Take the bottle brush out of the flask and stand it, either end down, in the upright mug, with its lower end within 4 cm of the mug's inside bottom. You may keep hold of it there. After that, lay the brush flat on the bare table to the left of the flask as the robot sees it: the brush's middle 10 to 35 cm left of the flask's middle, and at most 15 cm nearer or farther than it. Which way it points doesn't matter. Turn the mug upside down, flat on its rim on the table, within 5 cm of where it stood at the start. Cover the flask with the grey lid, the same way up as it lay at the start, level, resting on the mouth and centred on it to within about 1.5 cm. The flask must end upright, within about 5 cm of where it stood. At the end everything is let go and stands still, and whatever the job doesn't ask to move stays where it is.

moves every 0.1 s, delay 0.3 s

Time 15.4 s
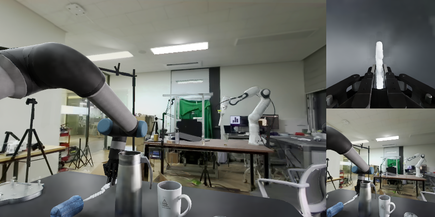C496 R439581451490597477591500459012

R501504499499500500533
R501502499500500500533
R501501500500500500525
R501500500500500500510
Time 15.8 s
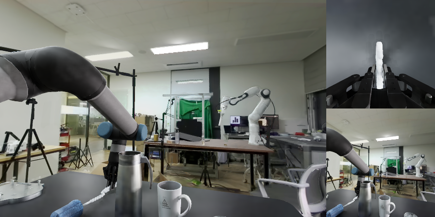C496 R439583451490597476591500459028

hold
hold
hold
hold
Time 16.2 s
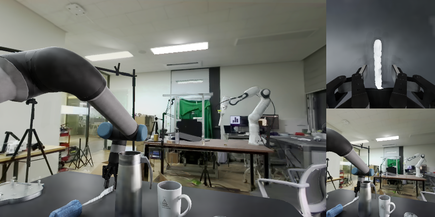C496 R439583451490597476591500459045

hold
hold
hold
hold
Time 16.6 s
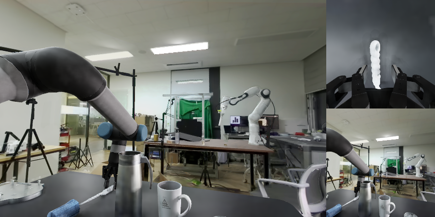C496 R439583451490597476591500459045

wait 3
R499488498
R498477496
R499454494502501499495
R500434493503503499495
R504413495506507497495
R509398497509510495490
R514388498511513494500
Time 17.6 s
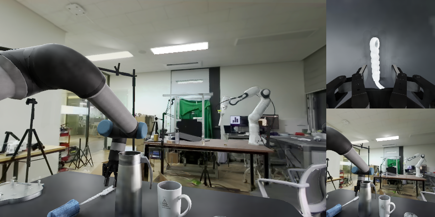C496 R439577450490597477591500459045

R518382499513516493500
R528383490513518493500
R536386482514520493504
R550401465512521494505
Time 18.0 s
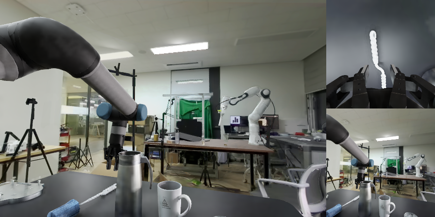C496 R442549450493599486586500449036

R561416450511522495505
R571441436508522496505
R577461425506522497500
R581479418504521498500
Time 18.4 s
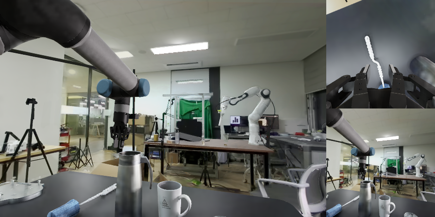C496 R452527445496600496578501437039

R582490413503520499500
R583497411502519500500
R583501410501519500500
R582509411501519501500
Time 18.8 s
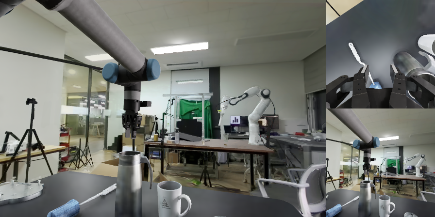C496 R471518428498600501566502425040

R581515412501520501500
R575535421502521501500
R569553429502523501500
R554566446502522500500
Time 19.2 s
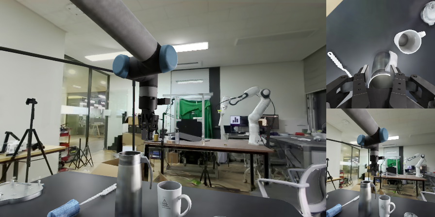C496 R491519406498600502553503415040

R541574461502521500500
R527568475501517500500
R517559485501513500500
R509542491501509500500
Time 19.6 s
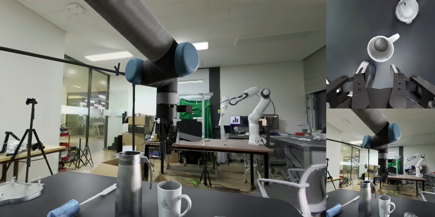C496 R507532391498600504536505407040

R504527495500505501500
R501516497
R499509498
R499505499
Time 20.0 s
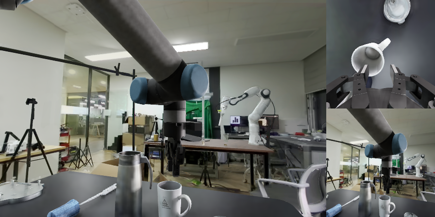C496 R512545387499600505526505404040

R498503499
R498502500
hold
hold
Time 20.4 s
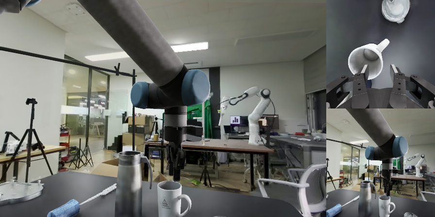C496 R512546387498600505526505404040

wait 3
R499509499500501499500
R498519498
R497530498500502499490
R497537498500501500490
R497538498500501500490
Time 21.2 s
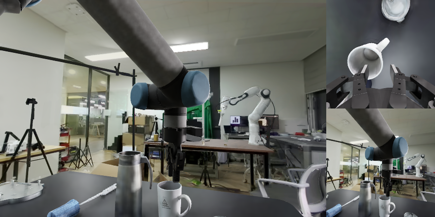C496 R512548387498600505525505403040

R498537499
R499527499
R499518500
R500510500500500500470
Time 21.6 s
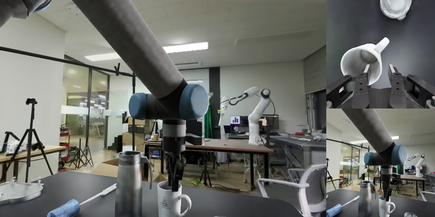C496 R511556386499600505524505403030

R500505500500500500470
R500503500500500500470
hold
R500501500500500500482
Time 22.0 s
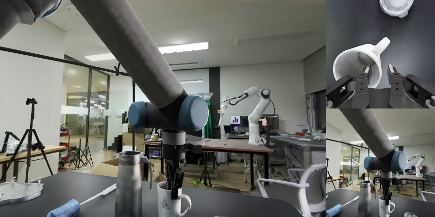C496 R511560386499600505524505403024

R500499500500500500493
R500499500500500500493
R500499500500500500493
hold
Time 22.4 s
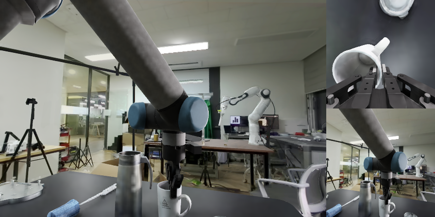C496 R511561386499600505524505403008

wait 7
R503497500500492500493
R507494501500485500493
R513492504500470500493
R520489506500458500493
R525491510501445500493
R527493513501436500493
R527496516501430500493
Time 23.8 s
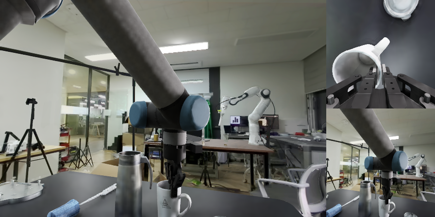C496 R512559386497600504539505408008

R526498519501427500493
R522499521501425499493
R519500523500424499493
R513500525500424499493
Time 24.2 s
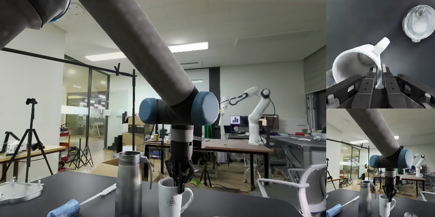C496 R518558390495600503580506441008

R508500526500423499493
R502500526500423500493
R498500525500423500493
R494500522500427500493
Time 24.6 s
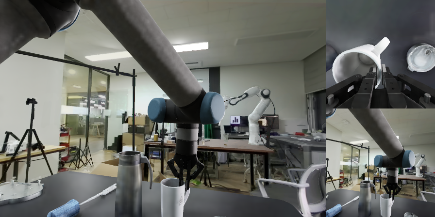C496 R522558395494600499600506508008

R492500520500432500493
R491500516500443500493
R492500513500453500493
R494504509500467499493
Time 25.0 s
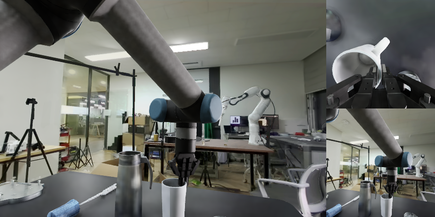C496 R520558400495600497581506558008

R497507507500479499493
R499507505500488499493
R500506503500494499493
R501504502500497500528
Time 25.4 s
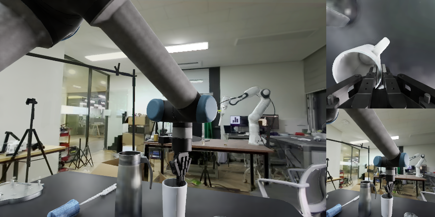C496 R518558402496600495555506583008

R501503502501498500528
R501502501501499500528
R501502501501499500528
R501502501500500500520
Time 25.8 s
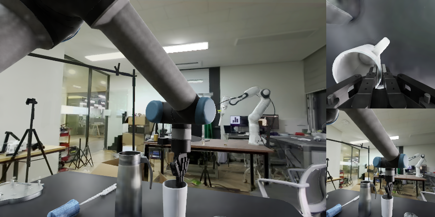C496 R518559403497600495551506586008

R501502500500500500505
hold
hold
hold
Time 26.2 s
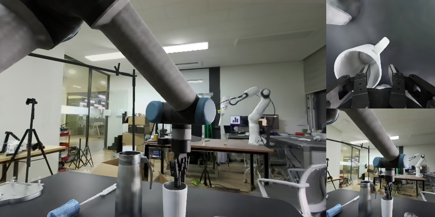C496 R518559403497600496550505586035

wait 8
R500487500
R500476500
R506463498500501499515
R513453497501501499515
R532460491501504499515
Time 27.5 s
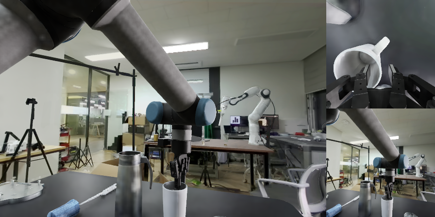C496 R518559403497600495550506586035

R550470486502506498515
R573482479503509498500
R590492473503511498500
R594510472503512498500
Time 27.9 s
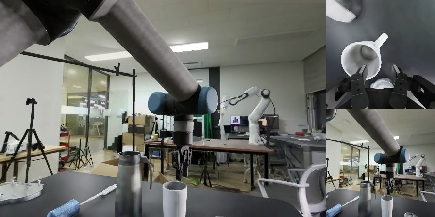C496 R523550402497600496552505585050

R593525471503512498500
R573545477502509499500
R554560483502507499500
R533560490501504499500
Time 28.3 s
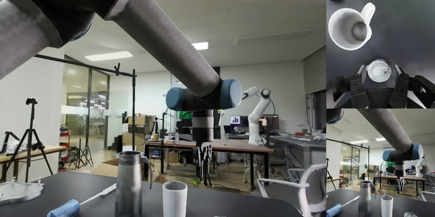C496 R546550395499600498561502579050

R519555495
R509539498
R504525499
R501515499
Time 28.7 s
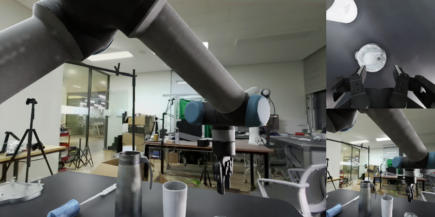C496 R556562392500600499564501577050

R499509499
R499506499
R499504499
R499502500
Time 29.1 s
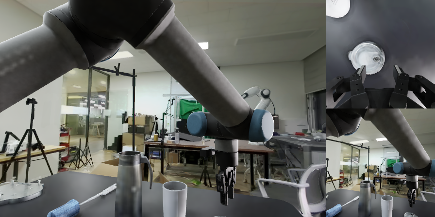C496 R558568392500600500565500576050

hold
hold
hold
hold
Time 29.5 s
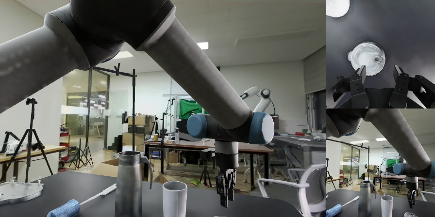C496 R557569392500600500565500576050

R499507500500497500500
R498515500500495500500
R498524500500493500494
R498530501500492500494
R498531501500493500494
R498530501501495500490
R498524501501497500500
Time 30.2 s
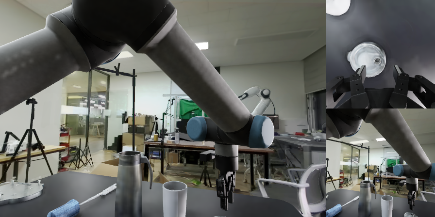C496 R557572392500600500561500579050

R499519501
R499514501
R500511501
R500508501
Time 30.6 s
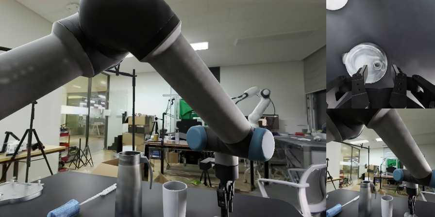C496 R557579392500600500558500581041

R500506501
R500504501
R500502501
hold
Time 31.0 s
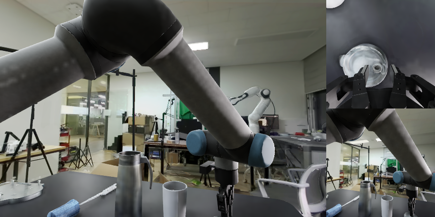C496 R557581392500600500558500582040

hold
R500500500500500500460
R500499500500500500460
R500499500500500500460
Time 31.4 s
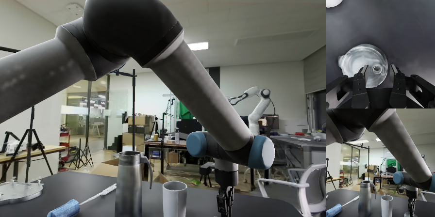C496 R557582392500600500558500582040

hold
R500499500500500500471
R499498500499500500471
R499498500499500500471
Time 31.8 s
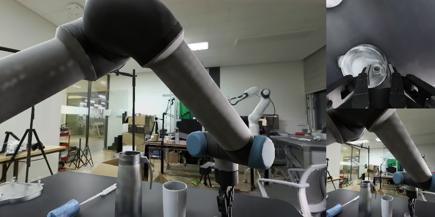C496 R557582392500600500558500582029

R499498500
R500498500
R500498500
R500498500
R500498500
hold
R501498501
R501498501
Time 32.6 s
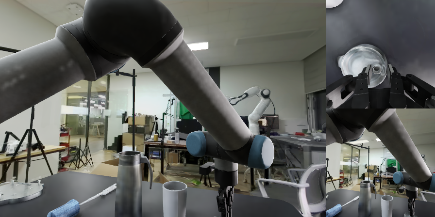C496 R556582392500600499558501582029

R501498501
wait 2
R501488500
R500478500
R500459500
R500442500
R499423500
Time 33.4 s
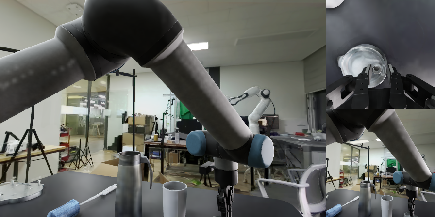C496 R557579392500600499558501582029

R497408500
R490399501
R483394503
R468396505
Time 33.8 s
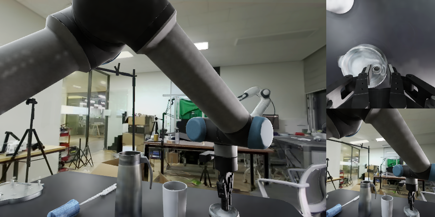C496 R557566392500600499558500582029

R456399507
R439410510
R427419513
R413435515499500501490
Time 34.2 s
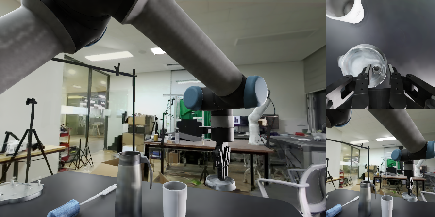C496 R552541393500600499558500582029

R404449516
R397464517
R394475517
R401484516499500502490
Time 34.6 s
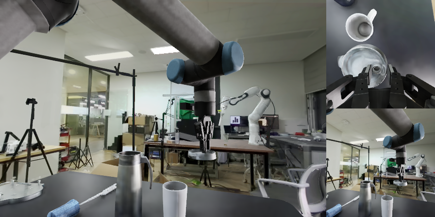C496 R534521397500600500558500582029

R409489514
R426494511
R441496508
R460499505
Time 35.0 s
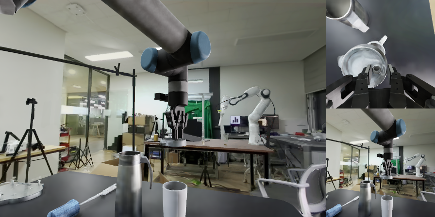C496 R510515401499600499558501582029

R475501502
R486502500
R492503499
R495503499
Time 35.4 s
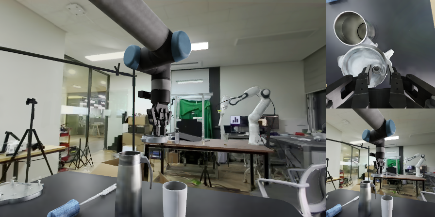C496 R497513403499600499558502582029

R497503499
R498503499
R499502499
hold
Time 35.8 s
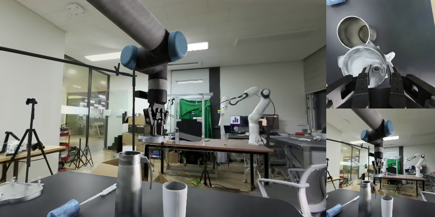C496 R496513403499600499558502582029

hold
hold
hold
hold
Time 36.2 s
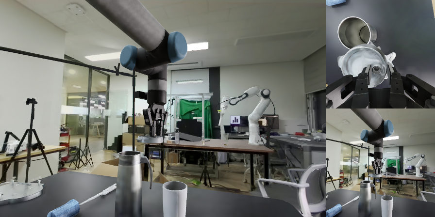C496 R495514403498600498558502582029

R490501502
R479503503
R463505506
R450506508501500499490
R449509508
R453512508
R464516506
R474520504
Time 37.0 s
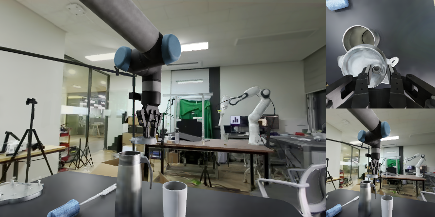C496 R486515404498600498558502582029

R484522503
R491523502
R495518502
R497513501
